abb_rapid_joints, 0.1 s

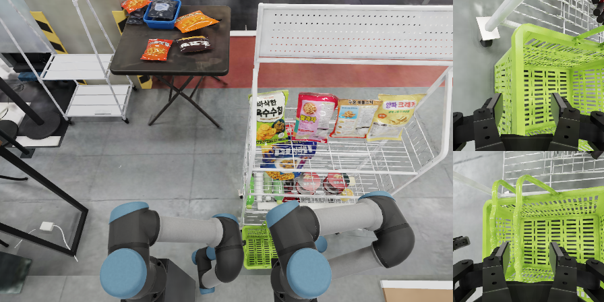R joints -257 19 115 -207 -68 -77, 254 -346 381, 30 36 -89, 1 -93 -37, 42. L joints -260 45 65 -234 -76 -81, 256 -103 243, 33 -51 -80, 0 -84 54, 49. Camera -81 -33 1853, 52 1 -85, 0 -100 -1
T_ROB_R: MoveAbsJ [-256.6,19.4,115.4,-207.1,-68.0,-77.4], vmax, fine, tool0;
T_ROB_R: g_MoveTo 42.2;
T_ROB_L: MoveAbsJ [-259.9,44.6,64.9,-234.1,-76.4,-81.4], vmax, fine, tool0;
T_ROB_L: g_MoveTo 49.4;

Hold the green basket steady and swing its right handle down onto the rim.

T_ROB_R: MoveAbsJ [-256.6,19.9,115.0,-206.9,-68.0,-77.4], vmax, fine, tool0;
T_ROB_L: MoveAbsJ [-260.7,45.0,64.5,-233.5,-75.7,-82.3], vmax, fine, tool0;
T_ROB_L: g_MoveTo 49.7;
